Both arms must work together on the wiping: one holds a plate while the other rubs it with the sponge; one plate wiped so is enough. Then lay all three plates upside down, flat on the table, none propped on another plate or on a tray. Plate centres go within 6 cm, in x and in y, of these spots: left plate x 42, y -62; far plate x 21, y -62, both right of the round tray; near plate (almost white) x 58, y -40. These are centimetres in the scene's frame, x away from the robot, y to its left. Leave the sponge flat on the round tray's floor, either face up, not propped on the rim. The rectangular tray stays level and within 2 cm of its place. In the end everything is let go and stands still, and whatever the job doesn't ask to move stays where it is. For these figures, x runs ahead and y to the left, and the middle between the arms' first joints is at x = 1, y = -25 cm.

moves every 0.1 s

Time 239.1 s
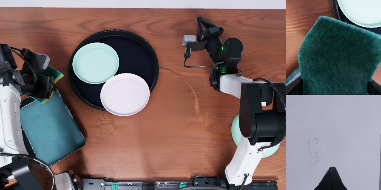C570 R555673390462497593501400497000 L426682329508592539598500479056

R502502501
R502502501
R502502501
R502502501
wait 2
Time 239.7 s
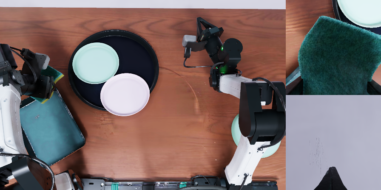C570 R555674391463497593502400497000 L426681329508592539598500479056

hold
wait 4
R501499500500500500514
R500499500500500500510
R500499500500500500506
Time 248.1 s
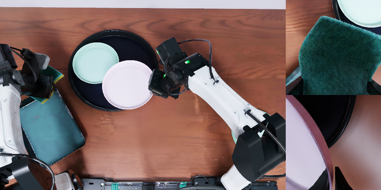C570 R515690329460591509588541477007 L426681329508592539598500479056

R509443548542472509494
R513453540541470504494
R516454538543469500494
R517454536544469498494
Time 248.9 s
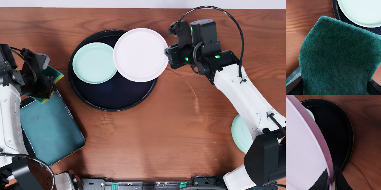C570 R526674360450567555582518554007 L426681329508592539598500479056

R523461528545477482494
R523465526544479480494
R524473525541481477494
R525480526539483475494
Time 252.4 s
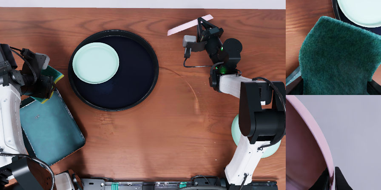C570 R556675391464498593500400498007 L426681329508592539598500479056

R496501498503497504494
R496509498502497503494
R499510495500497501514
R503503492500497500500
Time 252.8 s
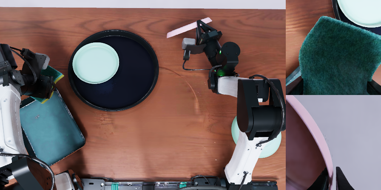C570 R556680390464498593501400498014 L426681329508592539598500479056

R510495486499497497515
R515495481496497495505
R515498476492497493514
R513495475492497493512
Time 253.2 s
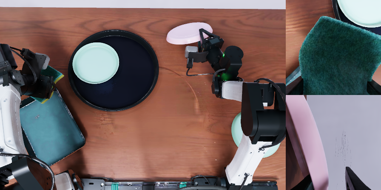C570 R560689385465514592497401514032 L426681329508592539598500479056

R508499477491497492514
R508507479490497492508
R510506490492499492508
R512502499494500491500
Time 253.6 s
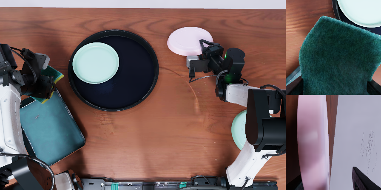C570 R562700377466537586489407535046 L426681329508592539598500479056

R509505504494500492500
R506506509495499493500
R502502512497499494500
R499505511497498495500
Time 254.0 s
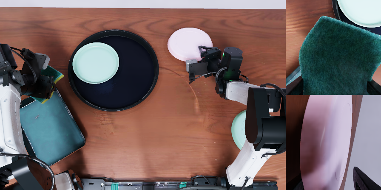C570 R563709376469551580482414547047 L426681329508592539598500479056

R504498503498499496500
R507488497500500497500
R510484489500500498500
R512481481500499499500
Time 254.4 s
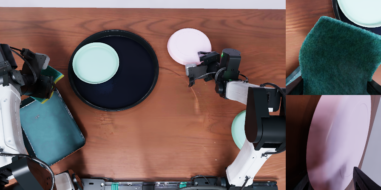C570 R564714371471559575479419555047 L426681329508592539598500479056

R511474476500498499500
R511467477501498500500
R505447489504499504500
R500430499506501508500
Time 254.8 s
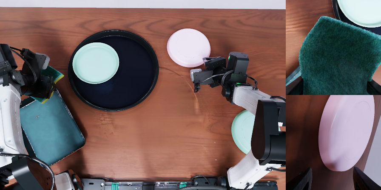C570 R568709363473565571478424561047 L426681329508592539598500479056

R482433505502506516500
R466439511499510522500
R455461513490517530500
R451480511482522534500
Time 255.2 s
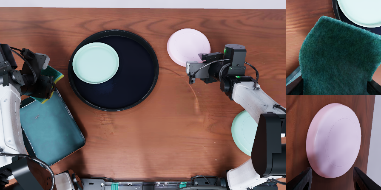C570 R558699362468567566498429571047 L426681329508592539598500479056

R455483511479528536495
R456485511478531537495
R455483509477533536495
R453480509477535536500
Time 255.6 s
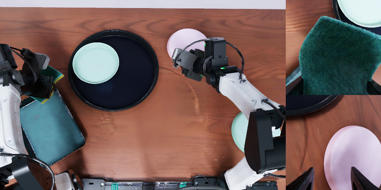C570 R543699362464574557538456581042 L426681329508592539598500479056

R452480508476536535500
R451480506475537534500
R451481504474538532500
R450481504474539530500
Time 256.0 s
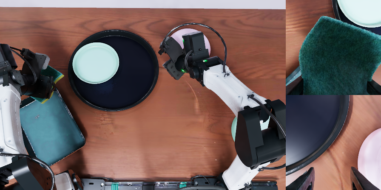C570 R527698360461580547571493570041 L426681329508592539598500479056

R449481502474540528493
R449481501474541527493
R449481499474543525495
R449481498474544524500
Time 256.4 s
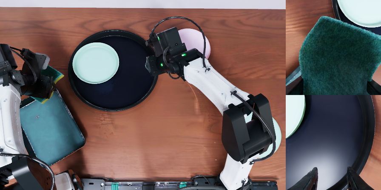C570 R511697356461585536590526536033 L426681329508592539598500479056

R449481497474545523500
R449481495475546521500
R450483493475546519495
R451484491475547517495
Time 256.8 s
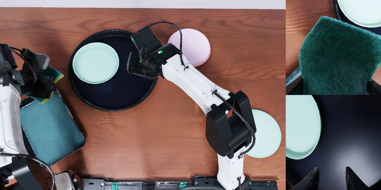C570 R496696351463589527590541487030 L426681329508592539598500479056

R455490496479542515500
R458496501484538513500
R465506511491527511500
R469514518497518509500
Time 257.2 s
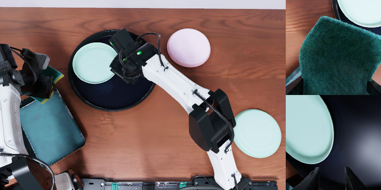C570 R483699349464590524577543453029 L426681329508592539598500479056

R478513519500511506500
R485509515501506504500
R493508506500504502500
R499510499499502500500
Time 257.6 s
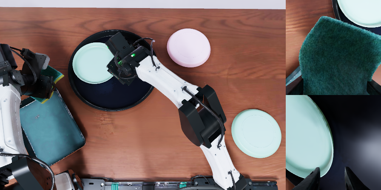C570 R481707351466591524574542447029 L426681329508592539598500479056

R499506498
R500506497
R498502499
R498502499
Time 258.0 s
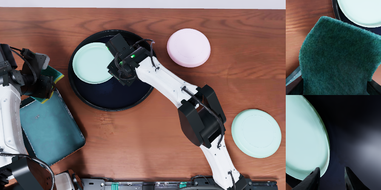C570 R482708351467591523574541446029 L426681329508592539598500479056

R497500500
R497500500
R497500500
R497500500
R497500500
R497500500
hold
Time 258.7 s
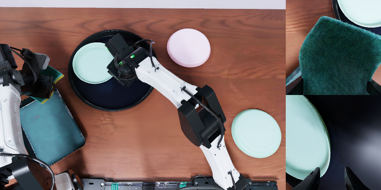C570 R481708351466591523574541446029 L426681329508592539598500479056

hold
hold
hold
hold
R493500505500500502500
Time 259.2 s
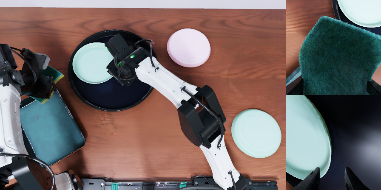C570 R481708351466591523573541446029 L426681329508592539598500479056

R487499509500500503500
R480504515501500504500
R476505519503499506500
R480502515503499505492
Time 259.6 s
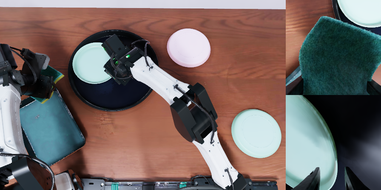C570 R477715354466591524573542445026 L426681329508592539598500479056

R484498511503499504492
R488491508503499504488
R489486508503499504491
R497496502500499502484
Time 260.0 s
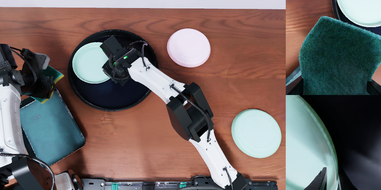C570 R476717355466591524573542445009 L426681329508592539598500479056

R502506496498500499487
R502505496
R503505496
R503505496
R503505496
R502505496
R502505496
R503505496
R502505496
R503505496
R503505496
R502505496
R503505496
R502505496
R504498494498498499497
R505492493497498499497
R508479493498498501497
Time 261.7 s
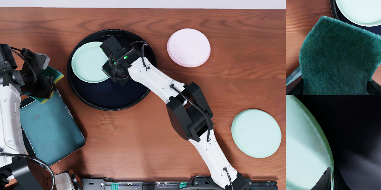C570 R476717355466591524572542445004 L426681329508592539598500479056

R509465495499498503497
R516453497501497503497
R520443502504496504497
R526431513514494504497
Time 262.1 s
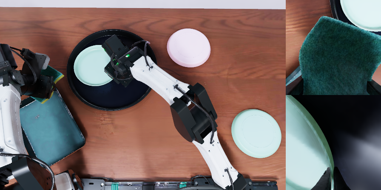C570 R480713352468593520575538445004 L426681329508592539598500479056

R531420525523493504497
R542418530531488499497
R553423530535484493497
R565433527537482484497
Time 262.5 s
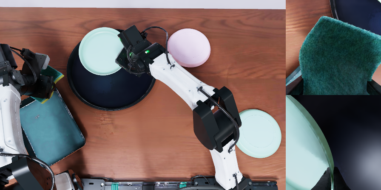C570 R491696359465585540580550465004 L426681329508592539598500479056

R572441527538481477497
R575444524538482471497
R577444521538483468497
R579444517535485464497
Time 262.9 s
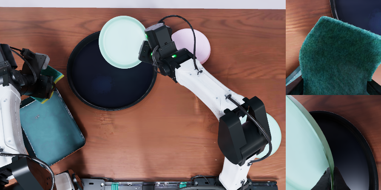C570 R513686367475574563593535496004 L426681329508592539598500479056

R581445514533487461497
R582447511530490458497 L502499501
R583450506528492456497 L504498503500501501490
R584452502524495454497 L509494512500501502490
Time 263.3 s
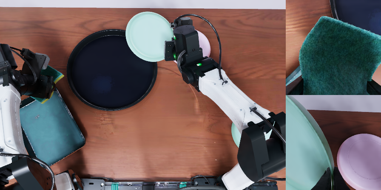C570 R536676371493558581599497511004 L427681330508592539598500479056

R584454498521498452497 L514491522500500504490
R584456494517501450497 L523496532498501504490
R583458489514504450497 L528507535495501502490
R583461485510507449497 L534518535492501502490
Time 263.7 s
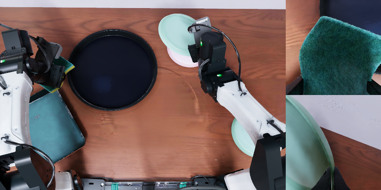C570 R561669371516539590587451506004 L436681339509593537596502473056

R582463481507509449497 L537521535492501502490
R580467477503512450497 L541521533491502503490
R579469474499514450497 L541522530491502504490
R577473470495517451497 L542523529491501505490
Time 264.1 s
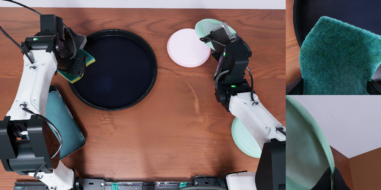C570 R585664367541520589555416494004 L451688350509596527594500467056

R575477467492519452497 L542524529493501505490
R570488467487520456497 L539525529495501505490
R565499469484521460497 L535527528497500505490
R553509474484519467497 L525538516496499505490
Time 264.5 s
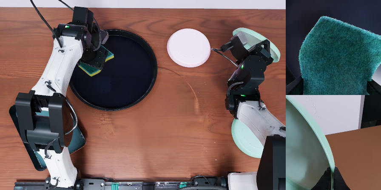C570 R606661359563503578514401492004 L465696358508597522593501462056

R544521478484516474497 L517549506495499505490
R530527483487511483497 L508548501496498505490
R521525488492508489497 L503548494494498505490
R512517493496505493497 L500539493495498504490
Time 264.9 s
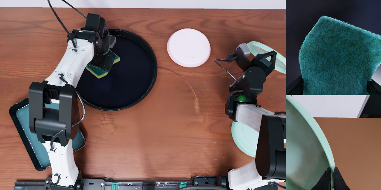C570 R614671355571499571497400502004 L469707360506598521593502462056

R509510496497503496497 L499531494496498503490
R497501500501500500497 L492522496496499501490
R487495504505497503497 L486518497496500499490
R489493503506497503497 L489516497496501499490
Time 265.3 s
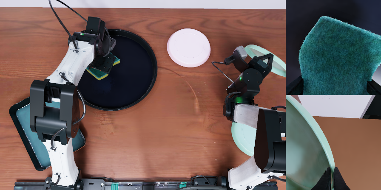C570 R613674355571500571496400503004 L467710361506598521593502463056

R493493502505498502497 L490515496496501499490
R499493500504500501497 L496515495496501500490
R500494499 L499515495496502500490
R500494499 L498515495496501500490
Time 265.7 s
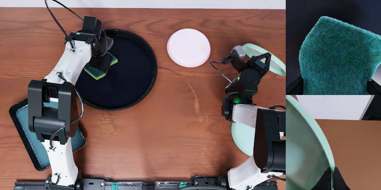C570 R612674355570499572497400502004 L466710361507598521593501463056

R500493499 L498515495496501500490
R500494499 L498515495496501500490
R500494499 L498515495496501500490
R500494499 L498515495496501500490
R500493499 L498515495496501500490
R500493499 L498515495496501500490
R500494499 L498513496497500500490
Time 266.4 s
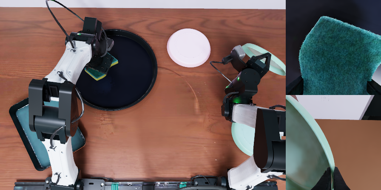C570 R612674355570499571497400502004 L466711360507598520593501462056

R500494499 L498511497
R500494499 L497510497
R500494499 L497509497
R500494499 L498509497
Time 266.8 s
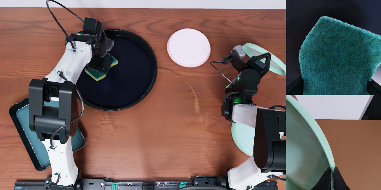C570 R612674355570499571497400501004 L466711360507598520593501462056

R500494499 L498508497
R500494499 L498508497
R500494499 L498508497
R500494499 L498508497
R500494499 L498508497
R500494499 L498507498
R500494499 L498506499
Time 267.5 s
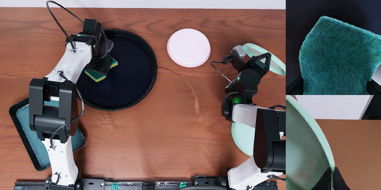C570 R612674355570499571498400501004 L466713360507598518593500462056

R500494500 L499503500
R500495500
R500495499
R500495500
R501496500 L500504500499501501490
R502497500502499499497 L500507499
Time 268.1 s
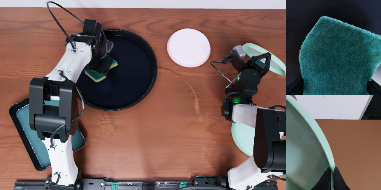C570 R612674355570498571498400500004 L466714359507598518593500462056

R503504500 L500511500
R505514501 L500513500
R501520500496499500514 L500515499
R496523498493499501507 L500515497
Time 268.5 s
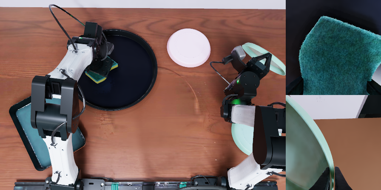C570 R612674354570496571497400496010 L466718360507598518593500462056

R491518493493499504518 L500510498
R488515488492499506512 L500508498
R484520483490500510518 L500507498
R484526481490501513512 L500507497
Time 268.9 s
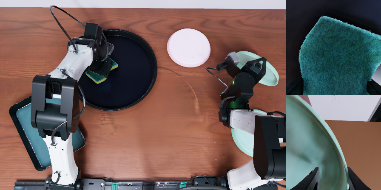C570 R607680351568509572504400509033 L466718360507598519592500462056

R485534482489501515513 L500506497498500501506
R487542482488501516508 L500506497
R487547491487500517507 L500506497498500501533
R486552499486498518500 L500506497498500501533
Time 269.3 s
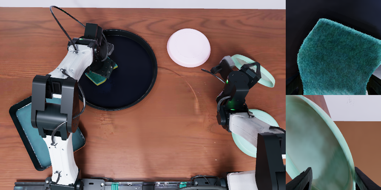C570 R602684348566523572519403514047 L466719360507598518592500462079

R493562500483498517500 L500504498498500501527
R498574494479499516500 L500498499500500501511
R502582489476499515500 L500476504503500500505
R506587485474498515500 L501455508506500500500
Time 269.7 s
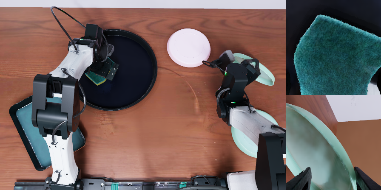C570 R601683351566528570529405511048 L466720359507599515592499462097

R499587481473496514500 L500440508507500500500
R489588478472493514500 L500427511510500499500
R478591464469492514500 L494420509511500499500
R470592451467491514500 L488421504511500499500
